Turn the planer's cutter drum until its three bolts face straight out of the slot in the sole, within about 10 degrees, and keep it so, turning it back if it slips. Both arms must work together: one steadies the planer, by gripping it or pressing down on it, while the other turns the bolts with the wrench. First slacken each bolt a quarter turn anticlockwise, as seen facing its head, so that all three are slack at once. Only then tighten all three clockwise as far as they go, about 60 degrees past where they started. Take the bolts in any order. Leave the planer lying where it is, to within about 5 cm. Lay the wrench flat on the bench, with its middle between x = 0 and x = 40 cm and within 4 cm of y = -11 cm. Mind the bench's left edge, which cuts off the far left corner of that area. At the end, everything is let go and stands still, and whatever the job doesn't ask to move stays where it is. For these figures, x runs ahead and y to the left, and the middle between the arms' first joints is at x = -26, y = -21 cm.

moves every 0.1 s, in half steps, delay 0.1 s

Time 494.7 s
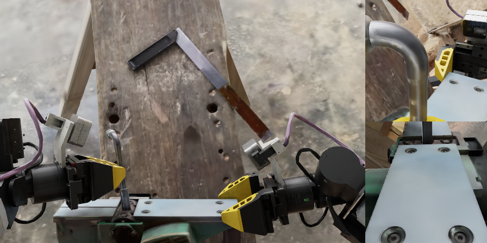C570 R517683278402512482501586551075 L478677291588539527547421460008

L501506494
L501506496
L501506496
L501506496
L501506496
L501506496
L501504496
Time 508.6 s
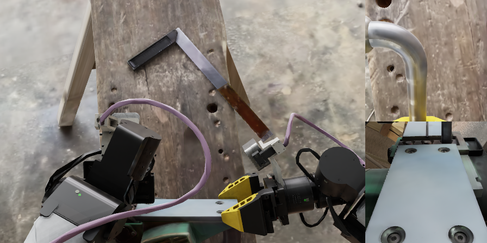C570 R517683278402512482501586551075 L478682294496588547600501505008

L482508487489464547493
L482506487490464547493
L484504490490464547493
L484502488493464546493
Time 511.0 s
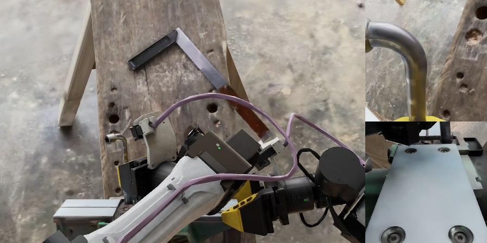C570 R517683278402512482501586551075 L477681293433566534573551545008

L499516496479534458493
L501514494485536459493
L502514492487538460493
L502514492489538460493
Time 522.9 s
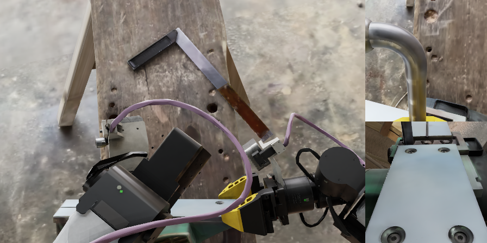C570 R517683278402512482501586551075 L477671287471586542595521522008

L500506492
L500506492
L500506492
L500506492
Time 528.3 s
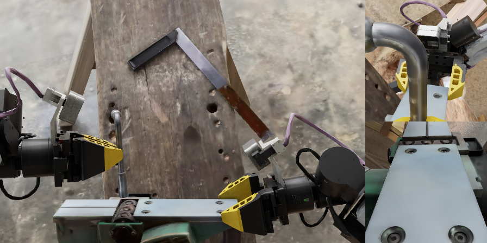C570 R517683278402512482501586551075 L478666295597519513523415452008

hold
hold
L499498498
L499498496
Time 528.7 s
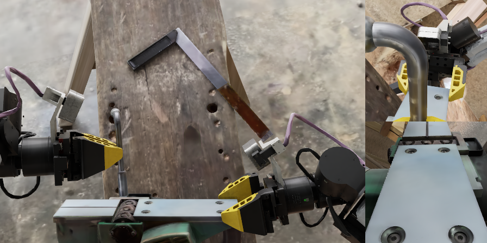C570 R517683278402512482501586551075 L478666296597519514523415452008

L499498496
hold
hold
hold
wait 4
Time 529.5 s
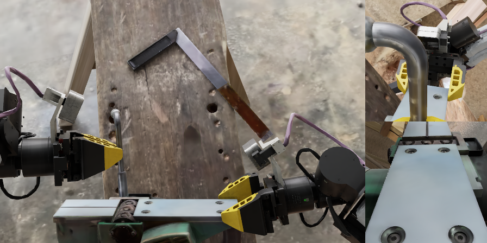C570 R517683278402512482501586551075 L478666295597519513523415453008

hold
hold
hold
hold
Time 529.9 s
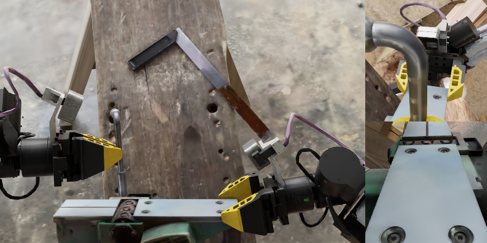C570 R517683278402512482501586551075 L478666295597519514523415452008

L500504500495490511493
L498504501492482525492
L497504505489474536492
L495506521489470545493
L491518529486466548492
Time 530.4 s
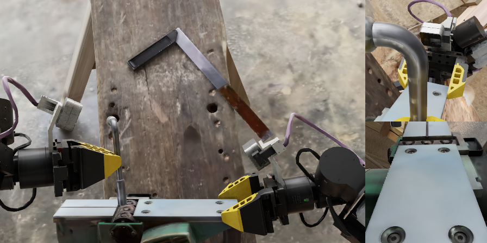C570 R517683278402512482501586551075 L477664292594528520534416457008

L493528529482464549493
L489528528482462549493
L487526526484460550493
L484522525486458550493
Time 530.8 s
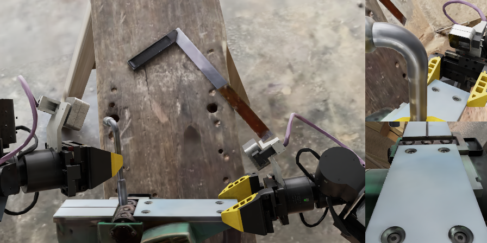C570 R517683278402512482501586551075 L478665292583549528556423468008

L482520524488456550493
L477518525490454549493
L475514525492452550493
L471510524494452550493
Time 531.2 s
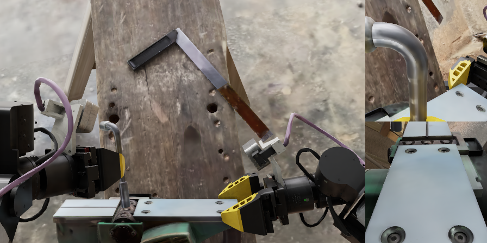C570 R517683278402512482501586551075 L478667292565567535575437482008

L471502526496450549493
L468494529498450549493
L467486533502448550493
L468482531504448550493
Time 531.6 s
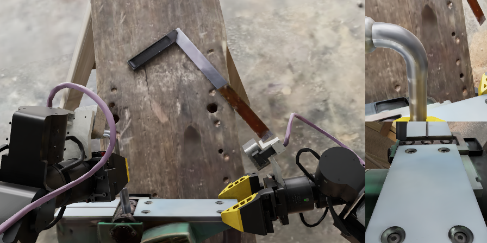C570 R517683278402512482501586551075 L477670290542582538589455499008

L466484529505446548493
L467486527505446548493
L467488527506446549493
L467490527506446551493
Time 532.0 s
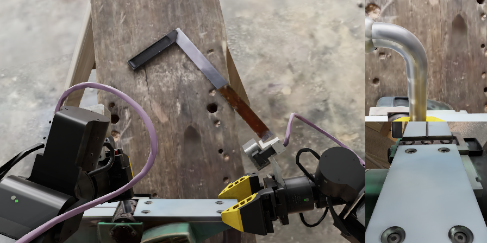C570 R517683278402512482501586551075 L476668290518589542596474514008

L467486525508444551493
L466482522510444552493
L466480521512446552493
L465480516513446555493
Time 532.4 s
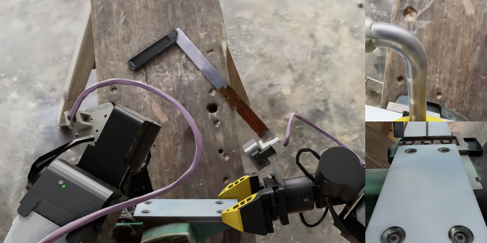C570 R517683278402512482501586551075 L476668290491591540595495532008

L466480512515448555493
L468480506515450555492
L469478501516454553493
L470478503518464546493
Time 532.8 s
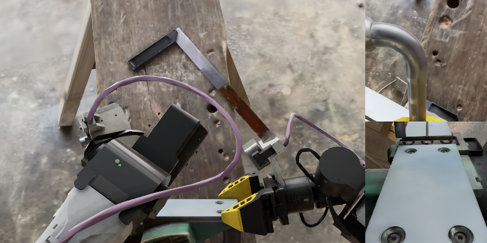C570 R517683278402512482501586551075 L475667289465587534586515549008

L473476502519468542493
L473476500519472542493
L480476499518474544493
L483480502517480539493
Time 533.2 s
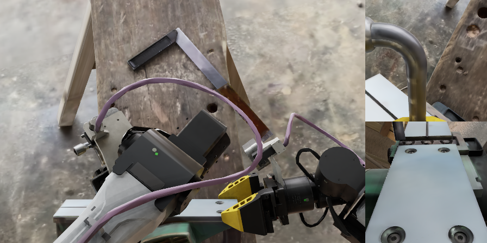C570 R517683278402512482501586551075 L474667287449581529575526561008

L484480506517486533493
L485478513517492525493
L486478517515498522492
L489482520514500520492
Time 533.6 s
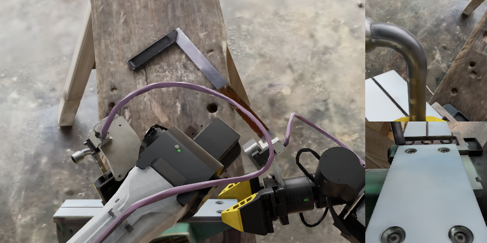C570 R517683278402512482501586551075 L473666285442577525569530566008

L491482520514502520492
L493484521512502517493
L494486517511504515492
L493488513510502511493
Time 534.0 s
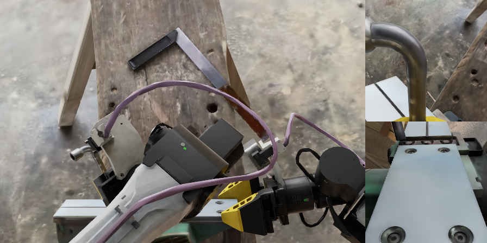C570 R517683278402512482501586551075 L472665286438573527567531568008

L494490509506502508493
L497494505
hold
hold
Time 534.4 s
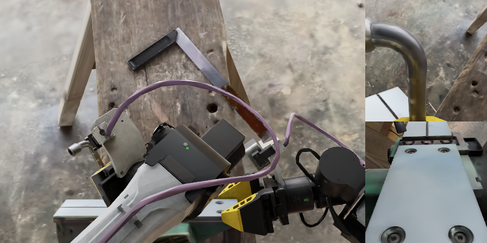C570 R517683278402512482501586551075 L471664287435570530566532568008

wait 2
L501508494
L503514488
L502518482
L499520477
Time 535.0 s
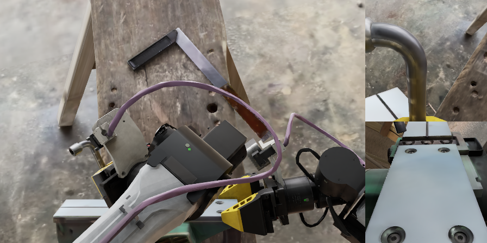C570 R517683278402512482501586551075 L472664287435569531566532568008

L499518479
L498514483
L499508487503498495492
L499506487504498493493
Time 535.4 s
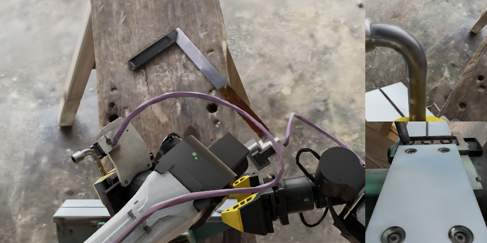C570 R517683278402512482501586551075 L472667285433568530566535567008

L500504484500498492493
L500506484498498493492
L500516467485496492492
L499524452473496491492
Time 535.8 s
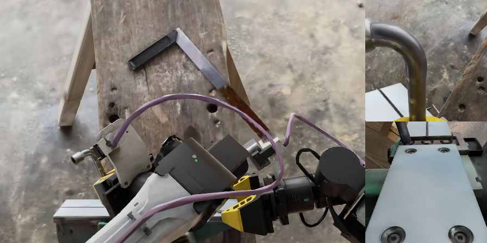C570 R517683278402512482501586551075 L472667285433568531566534567008

L512530458477494484493
L525538465481492479493
L538544472486492472493
L548550479490490467493
L548550479490492467493
L550552481482500473492
L551550486477508478492
L551550486472512481492
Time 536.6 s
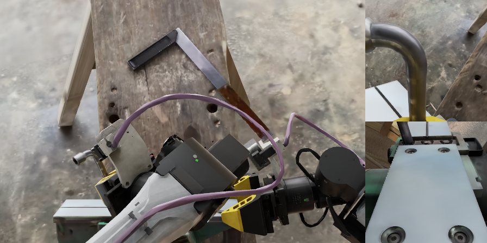C570 R517683278402512482501586551075 L473668285434568531566533567008

L549550485469514484492
L547548483466514486492
L544548480466514488492
L538544479461518492492
